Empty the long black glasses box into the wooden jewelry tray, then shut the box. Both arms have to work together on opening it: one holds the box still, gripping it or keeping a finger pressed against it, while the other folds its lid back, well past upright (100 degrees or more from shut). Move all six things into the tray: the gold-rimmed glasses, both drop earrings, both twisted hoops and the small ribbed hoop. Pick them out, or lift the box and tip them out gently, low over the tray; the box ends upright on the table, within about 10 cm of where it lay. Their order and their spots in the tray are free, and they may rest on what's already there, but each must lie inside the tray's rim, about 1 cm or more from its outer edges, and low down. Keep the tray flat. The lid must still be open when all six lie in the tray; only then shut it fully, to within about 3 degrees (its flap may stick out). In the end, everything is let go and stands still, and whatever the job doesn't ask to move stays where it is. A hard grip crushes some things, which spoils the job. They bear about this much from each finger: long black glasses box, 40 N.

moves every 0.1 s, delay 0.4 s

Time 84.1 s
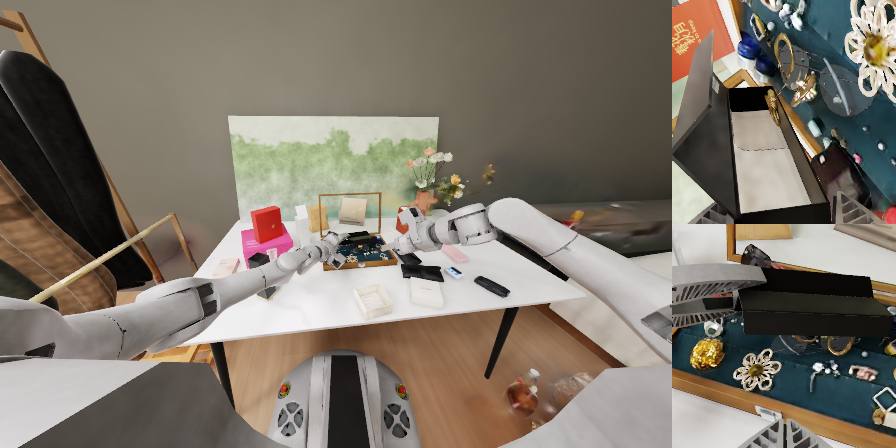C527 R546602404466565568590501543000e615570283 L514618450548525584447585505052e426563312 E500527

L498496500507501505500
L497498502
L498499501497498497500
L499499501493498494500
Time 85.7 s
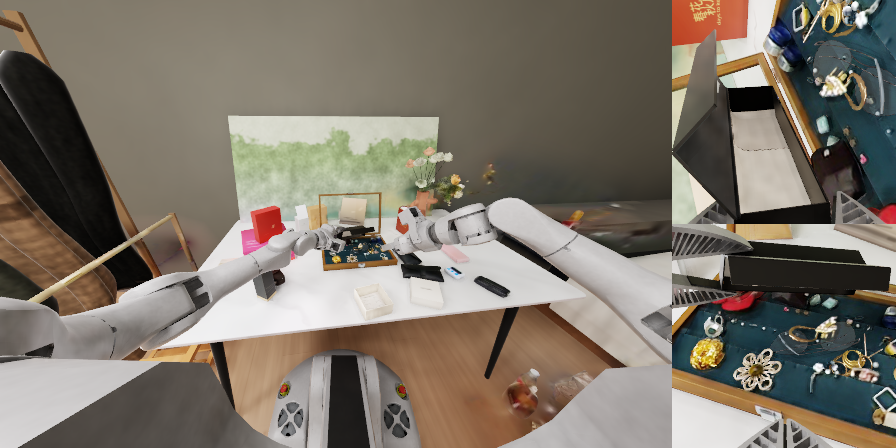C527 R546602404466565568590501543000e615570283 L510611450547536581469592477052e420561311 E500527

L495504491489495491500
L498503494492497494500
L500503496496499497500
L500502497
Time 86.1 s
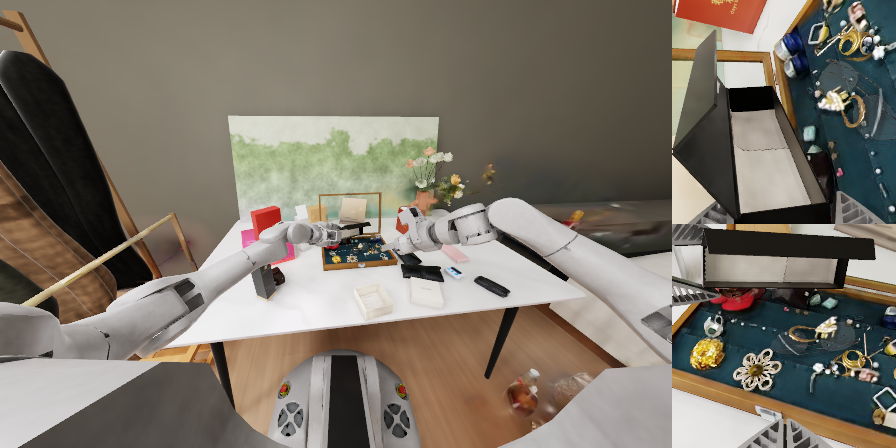C527 R546602404466565568590501543000e615570283 L505610447548544576495588452052e417563308 E500527

L501503497
L500502498
L500503498
L500503498
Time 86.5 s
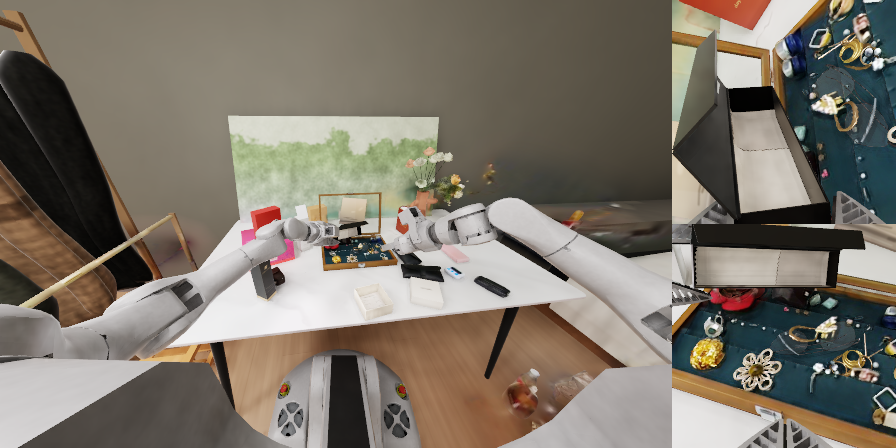C527 R546602404466565568590501543000e615570283 L504610446548547574503583445052e416563307 E500527

L500502499
hold
hold
hold
hold
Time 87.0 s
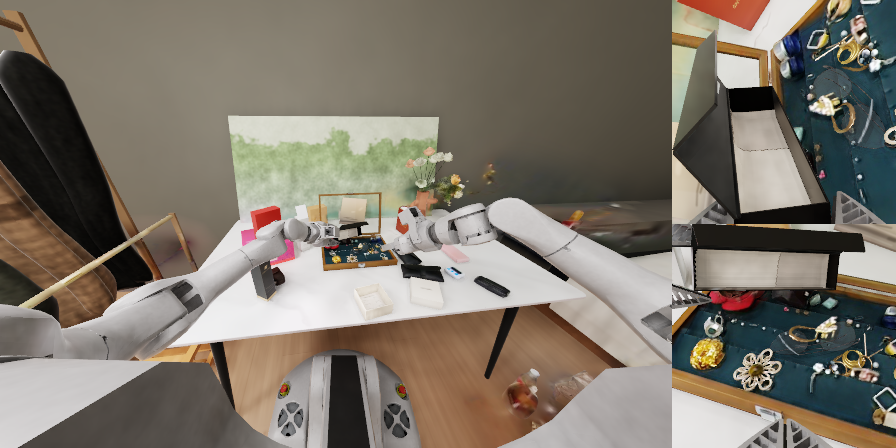C527 R546602404466565568590501543000e615570283 L504610445548547574503583445052e416564307 E500527

L497501495498498497500
L495502490497497495500
L490506478495494490500
L485508468492491485500
R493500500500499499500e502495504 L481513461490489482500
R486500500500497498500e499495508 L481515458490488482500
R472496503502495495500 L481517456489488482500
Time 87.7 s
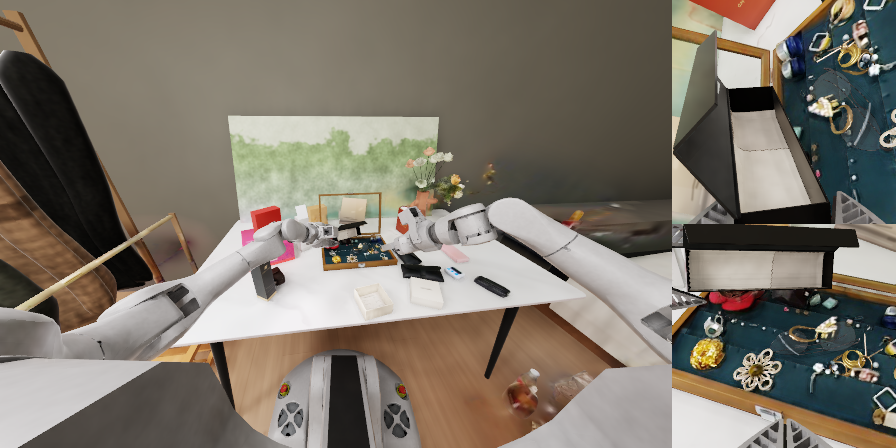C527 R546602404466565568590501543000e615569283 L502610443548547574510581442052e414566303 E500527

R458497503502492494500 L482517455489489481500
R446496502502490494500 L480517456490489481500
R445494504502490493500 L479518456491488481500
R442495503502489493500e471489537 L475519457492487481500
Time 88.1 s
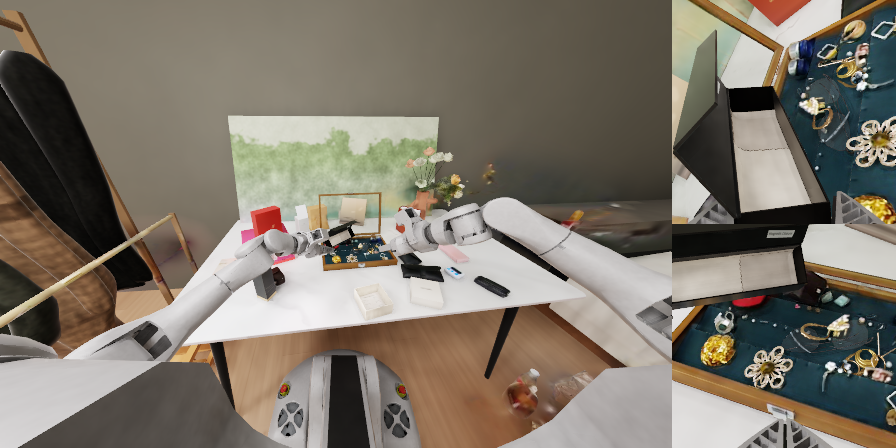C527 R542603404466566567589499546000e614569286 L493611430548544576539567437052e408575288 E500527

R442493504502489493500e473483536 L473521457493487481500
R445489508503490493500 L471522458493486480500
R444490507503490493500 L472521459494486480500
R442494503502489493500 L475522464495488482500
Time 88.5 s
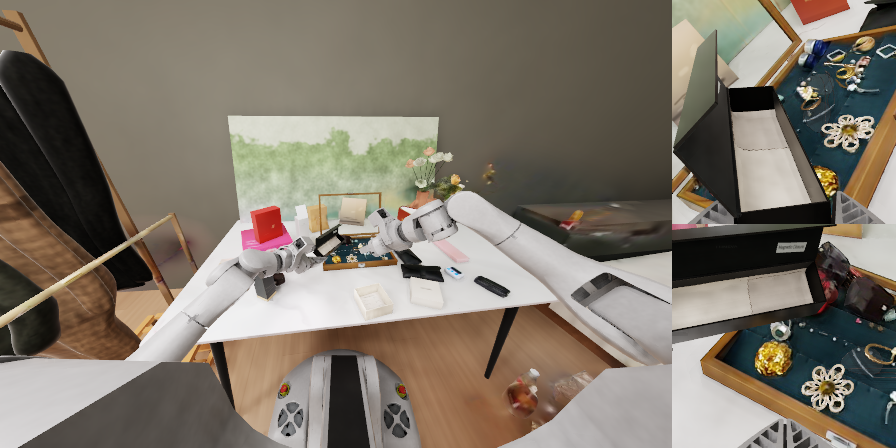C527 R521606403463569562581491558000e603569298 L483615415546540579565546439052e406584268 E500527

R441495502502489493500e464475530 L478523468496489484500
R444495504502491494500e466472527 L485526480497493489500
R446490509502492496500 L492530488498496493500
R450495510502495498500 L494529495499498495500
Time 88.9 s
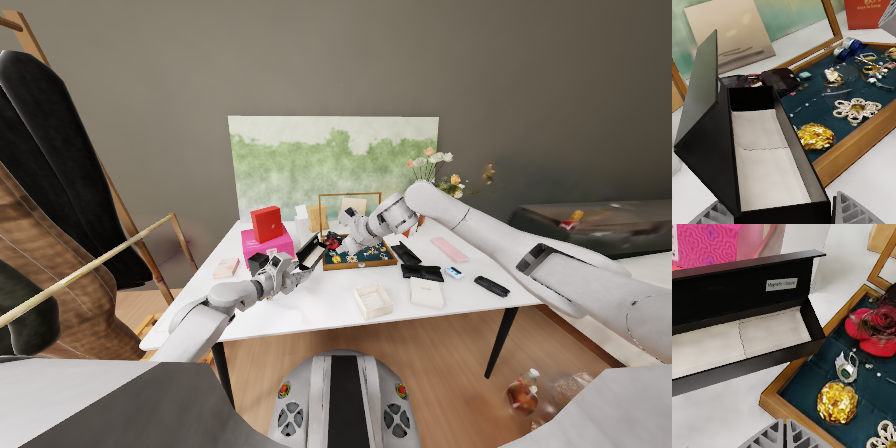C527 R499605404462572558571482569000e590564310 L469621400541534585585521451052e410590244 E500527

R455500509 L496528496499498495500
R460505507e470489507 L498520498499499497500
R464505507e473488506 L500513499
R476498509 L501507501
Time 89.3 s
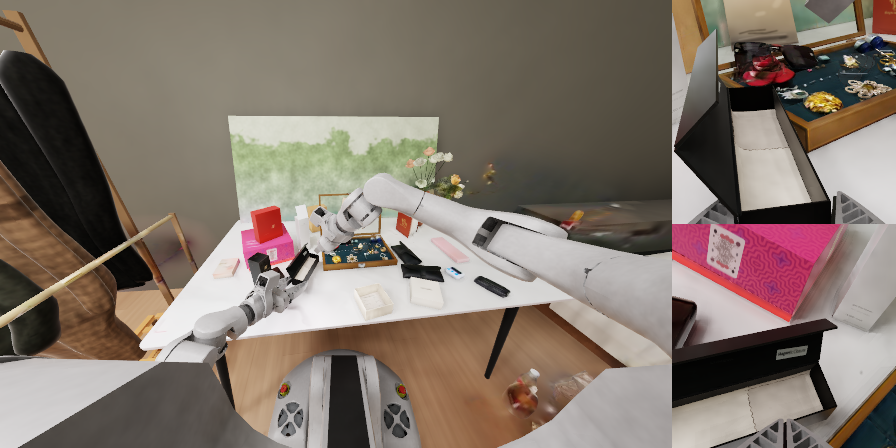C527 R478606405461575554560476576000e576556320 L463632393538532587591507458052e415592233 E500527

R483499505 L501506501
R492500502 L501502501
R496499500
hold
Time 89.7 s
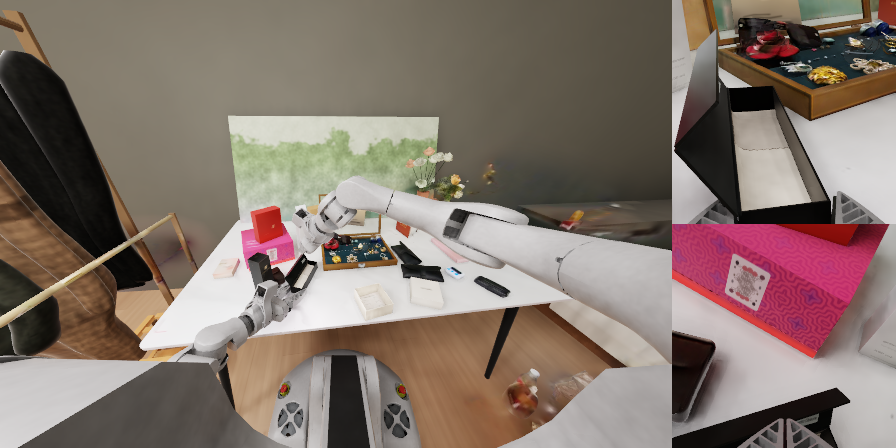C527 R464609408461575554560476577000e565552322 L462640392538532587591503459052e416593232 E500527

hold
hold
hold
hold
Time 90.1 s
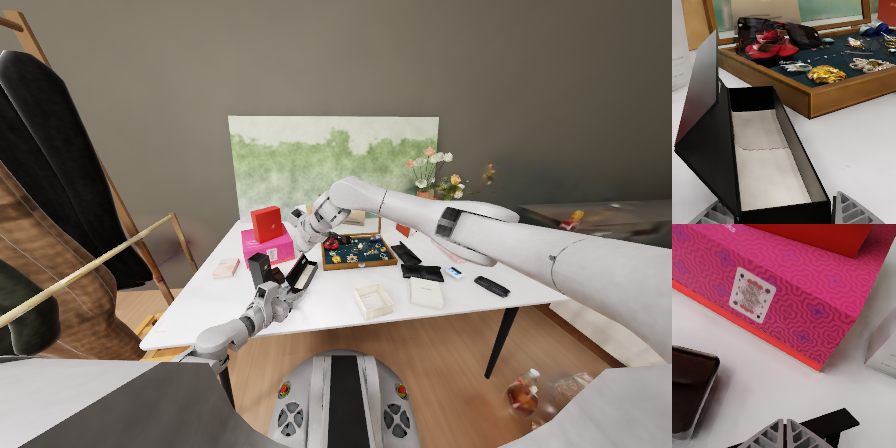C527 R461609409461574554559476577000e561552322 L462640392538531587591503459052e417593232 E500527

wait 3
R493512503
R486523505
R481531503
R480531502
R480531502
R480531502
R492521500
R503512496
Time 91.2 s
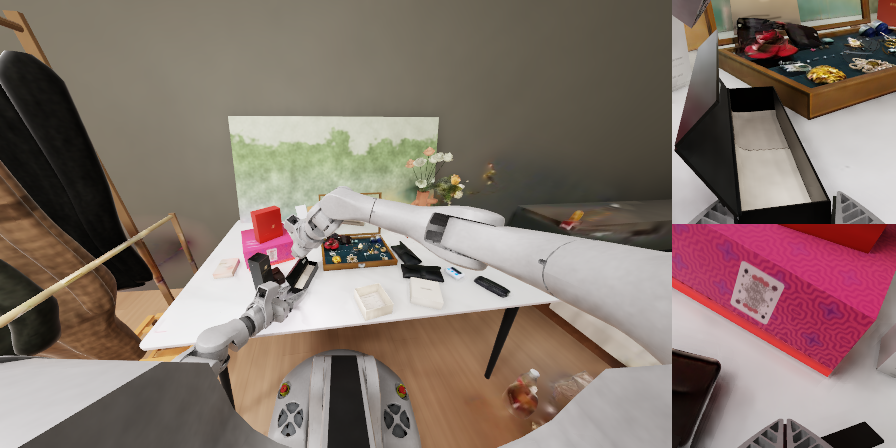C527 R456617412461574555559475576000e556554321 L462640392538531587591503459052e417593233 E500527

R513502496
R517497496
R522496495
R524499494
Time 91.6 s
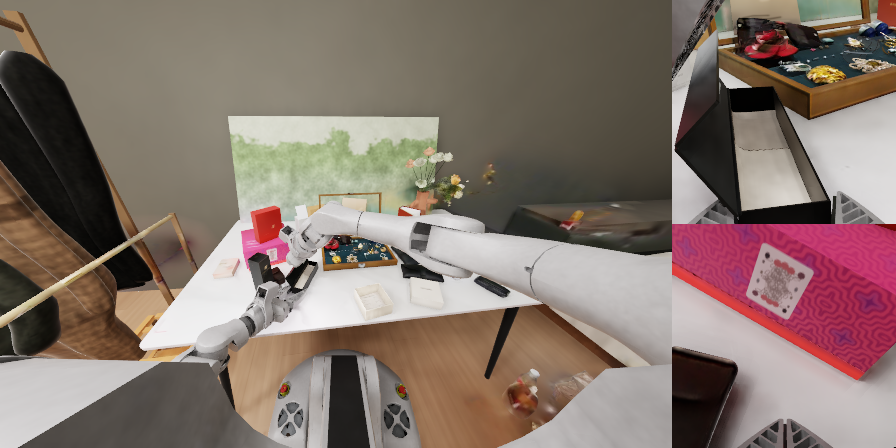C527 R451626412461574554559475577000e551557319 L462640392538531587591503459052e417593233 E500527

R525503494
R525506494
R522510495 L499501500500500500514
R519512496 L499501500500500500514
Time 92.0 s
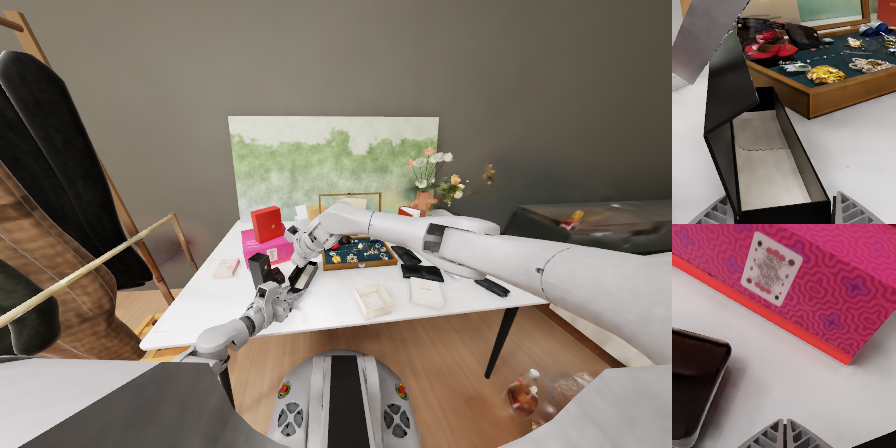C527 R457624411460574555559475577000e558558319 L462640392538531587591503459052e417593233 E500527

R514514496 L500499498500500500528
R512515497e508511493 L500497497501500500521
R508515498e504510494 L498496491501500500511
R506515496 L496494486
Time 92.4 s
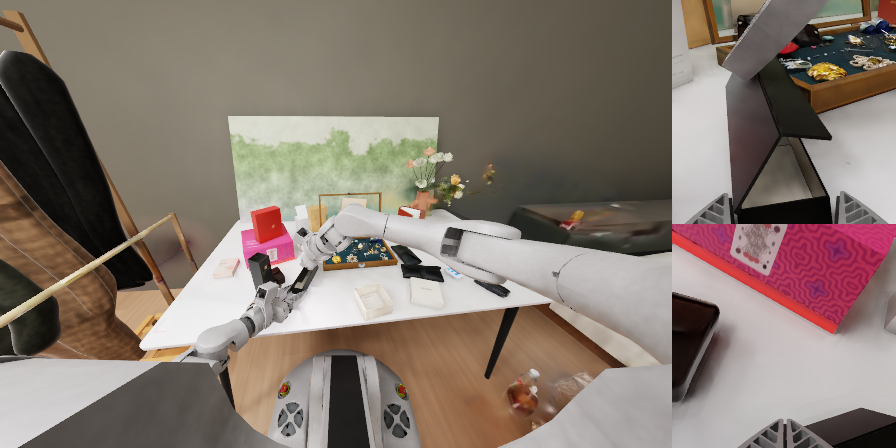C527 R465626409461574554559475577000e566560319 L462641392538532587591503459059e417593232 E500527

R503512497 L495492481
R502509499 L495492478
R501506499 L498494486
R501503499 L501496494
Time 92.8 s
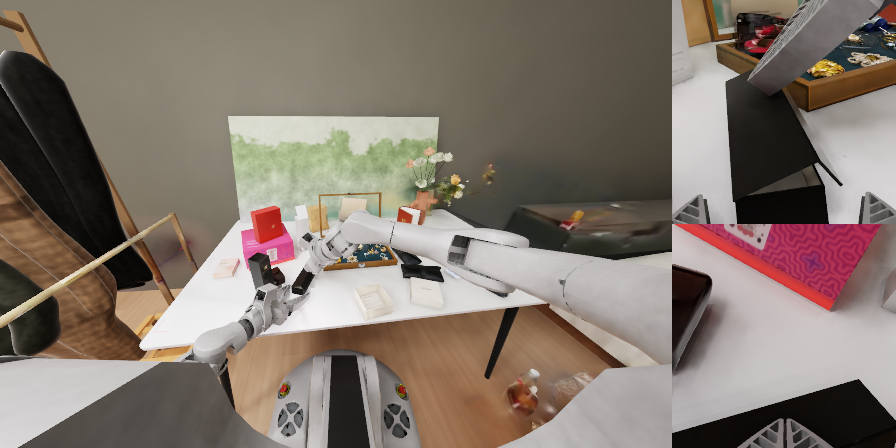C527 R469630408461574555559475576000e569563317 L461641390538532587591503459082e417593230 E500527

R501502499 L502495500
R501503499 L501495500
R501502499 L501496501
L501496501
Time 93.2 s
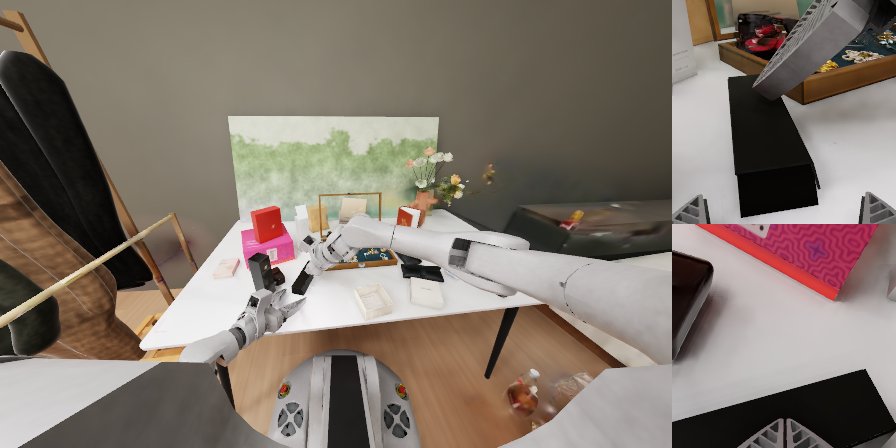C527 R470633408461574555559475576000e570564316 L459640384537532587591504459082e416590224 E500527

L501496501
L500498500
hold
hold
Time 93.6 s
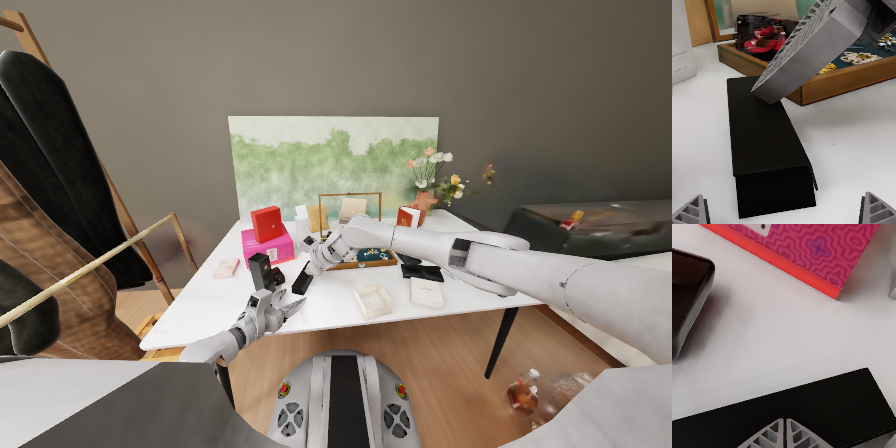C527 R470633408461574554559475577000e570564316 L460640383537532587591504459082e416590224 E500527

hold
R505487498500499499514 L499499497499499500500
R510474496500499499506 L499498495
R518462495501500500535 L497497491497498500509
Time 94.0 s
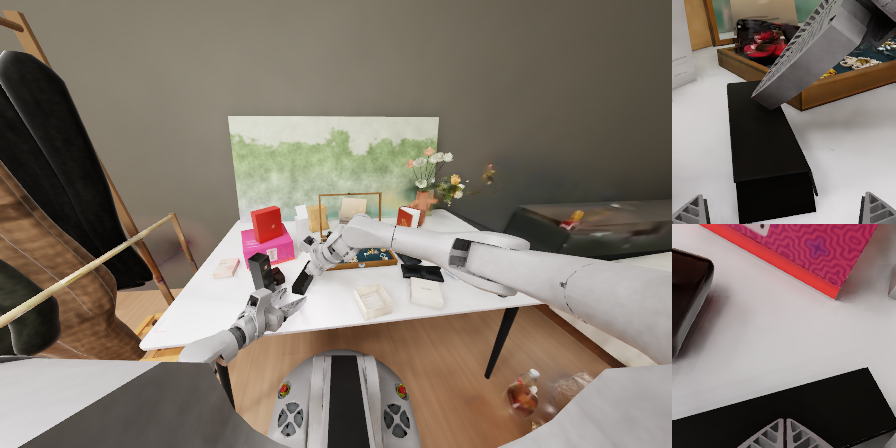C527 R470633408461574554559475577000e571564316 L460639384538531587591503459082e416590224 E500527

R524461491501500500531 L495496487495497501509
R528464489501500500540 L495495485495496501510
R528466489501500499538 L496496484495497501506
R521475492501501499539 L496497485496497501508
R514482496501501499523 L496496487496497501506
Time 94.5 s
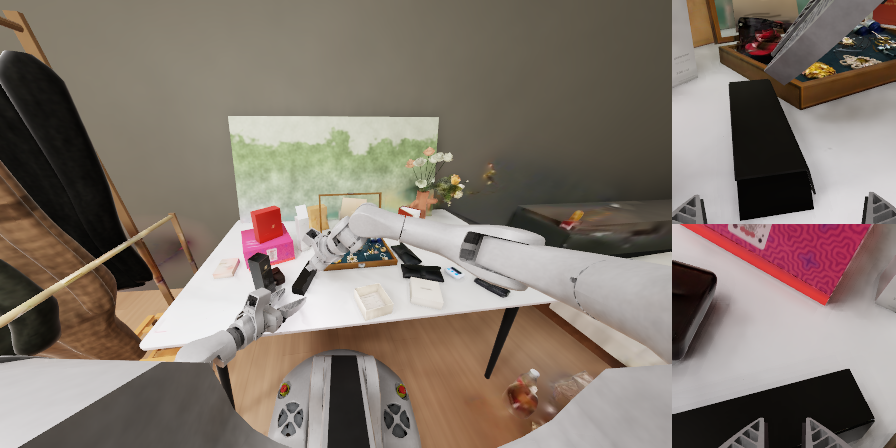C527 R473625405460575553559476577018e574561317 L459638382537533587592503460085e416590222 E500527

R506492499500500500509 L497498490497498500505
R502496501e508489503 L498499494
R500497502e506489503 L498501497
R501492506
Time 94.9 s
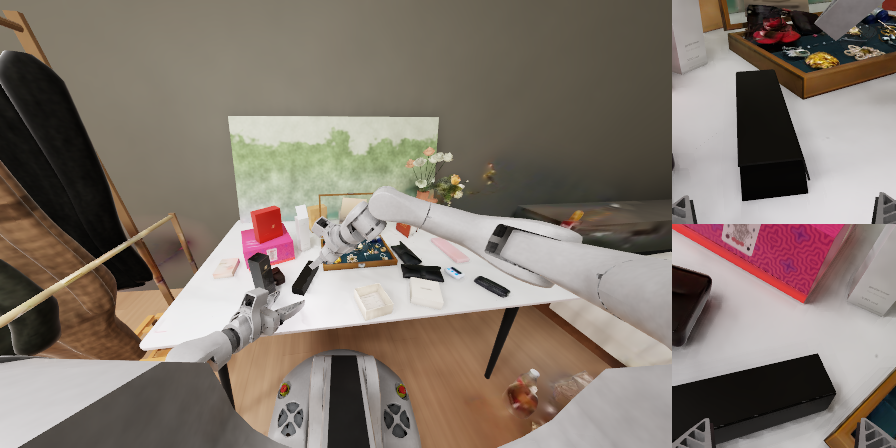C527 R483612400461575554559475577078e584558317 L458635376533539586593502464097e416587216 E500527

R501495504
R500498502
R500498501
hold
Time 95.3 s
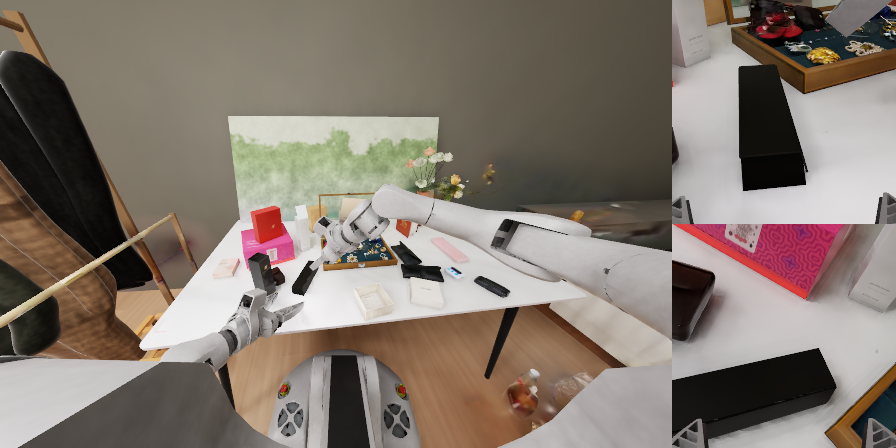C527 R484612399461575553558476577082e586555317 L457635373532541586594501465100e416586214 E500527

hold
hold
hold
hold
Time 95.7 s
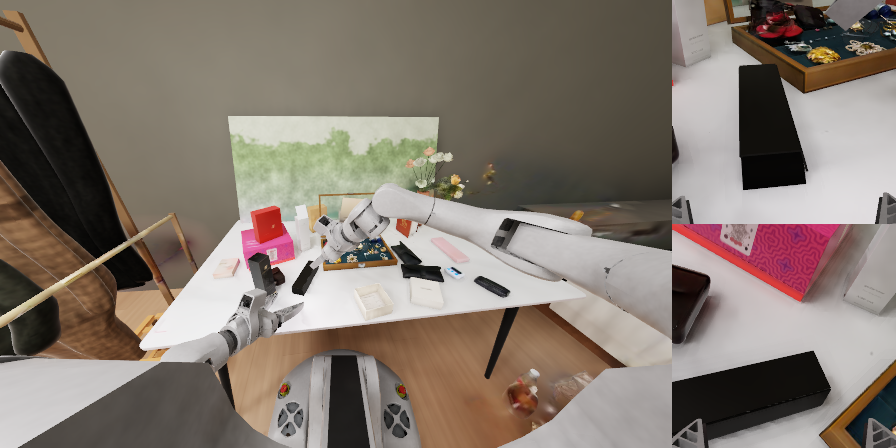C527 R484611400461575554559475577082e586555318 L457635373532541586594501465100e416586214 E500527

hold
hold
hold
hold
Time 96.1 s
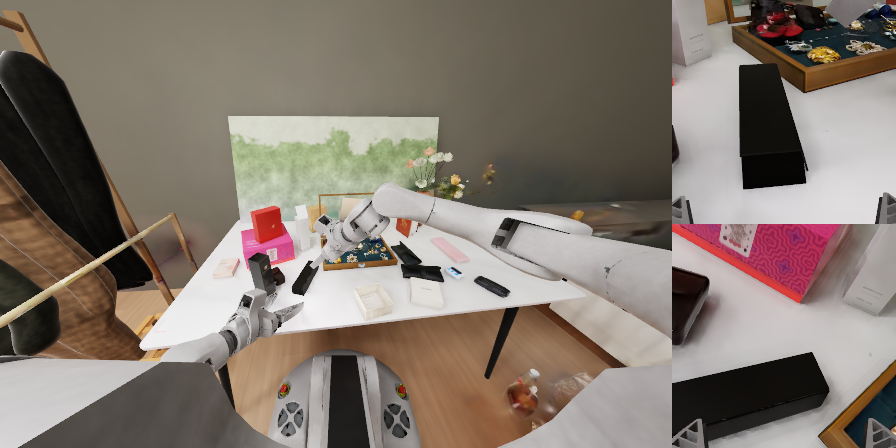C527 R484611400461575554559475577082e586555318 L457635373532541586594501465100e416586214 E500527

hold
hold
hold
hold
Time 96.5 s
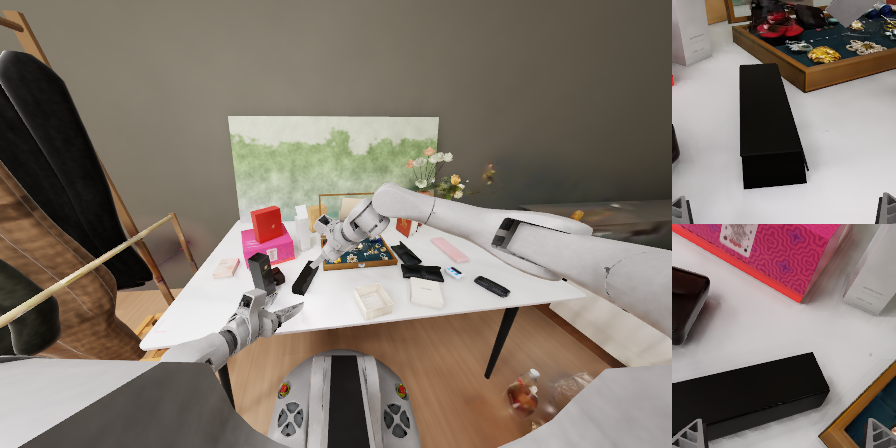C527 R484611400461575554559475577082e586555318 L457635373532541586594501465100e416586214 E500527

hold
hold
hold
hold
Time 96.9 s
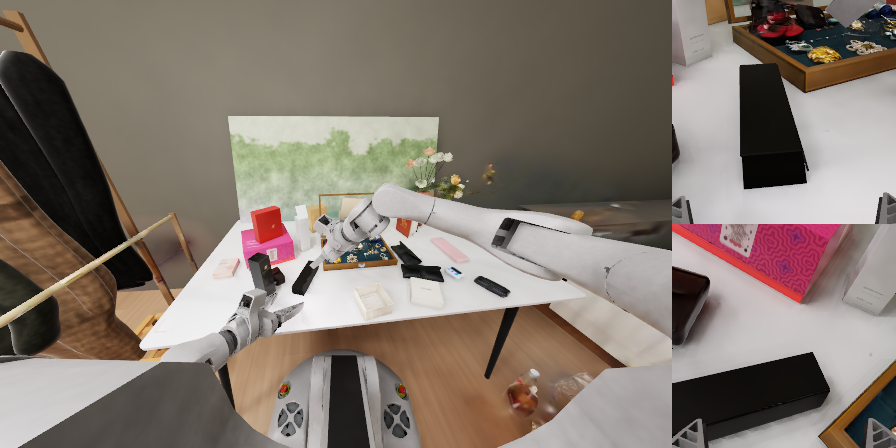C527 R484611400461575554559475577082e586555318 L457635373532541586594501465100e416586214 E500527

done
